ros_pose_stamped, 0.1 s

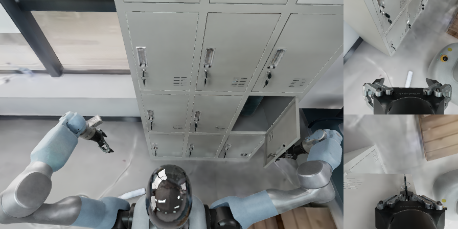R 369 -638 663, 8 36 -93, -96 28 2, 5. L 370 335 790, 14 -26 -96, -85 -52 1, 103. Camera -101 -7 1778, 56 1 -83, 2 -100 0
right_pose: {position: {x: 0.3685, y: -0.6379, z: 0.6633}, orientation: {x: -0.589, y: 0.785, z: 0.123, w: 0.146}}
right_gripper: {position: 0.0047}
left_pose: {position: {x: 0.3701, y: 0.3349, z: 0.7895}, orientation: {x: 0.862, y: -0.484, z: 0.128, w: 0.078}}
left_gripper: {position: 0.1035}

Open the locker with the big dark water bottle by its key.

right_pose: {position: {x: 0.3719, y: -0.6442, z: 0.6643}, orientation: {x: -0.597, y: 0.780, z: 0.117, w: 0.150}}
right_gripper: {position: 0.0000}
left_pose: {position: {x: 0.3701, y: 0.3349, z: 0.7896}, orientation: {x: 0.862, y: -0.484, z: 0.128, w: 0.078}}
left_gripper: {position: 0.1034}
